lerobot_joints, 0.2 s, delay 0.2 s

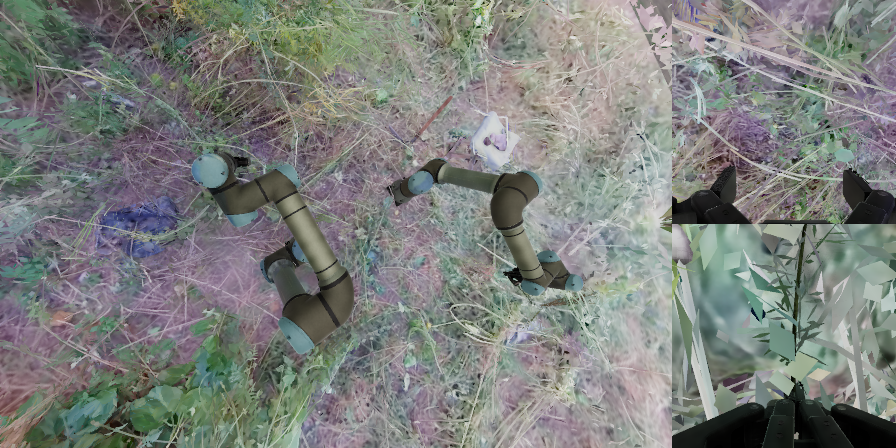R joints -83 -57 65 -99 -90 -192, -696 -571 206, 0 0 -100, -34 94 0, 2. L joints 92 -113 109 -110 -100 20, 419 449 396, 40 -15 -91, 34 94 0, 87. Camera 64 443 1243, -3 -26 -97, -48 -84 24
{"right_j1.pos": -82.8, "right_j2.pos": -56.8, "right_j3.pos": 65.3, "right_j4.pos": -98.6, "right_j5.pos": -89.6, "right_j6.pos": -192.2, "right_grip.pos": 3, "left_j1.pos": 91.7, "left_j2.pos": -112.9, "left_j3.pos": 108.6, "left_j4.pos": -109.5, "left_j5.pos": -99.8, "left_j6.pos": 20.4, "left_grip.pos": 100}

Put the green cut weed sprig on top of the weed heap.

{"right_j1.pos": -82.8, "right_j2.pos": -56.3, "right_j3.pos": 67.4, "right_j4.pos": -101.2, "right_j5.pos": -89.6, "right_j6.pos": -192.2, "right_grip.pos": 0, "left_j1.pos": 91.7, "left_j2.pos": -112.9, "left_j3.pos": 108.6, "left_j4.pos": -109.5, "left_j5.pos": -99.8, "left_j6.pos": 20.4, "left_grip.pos": 100}
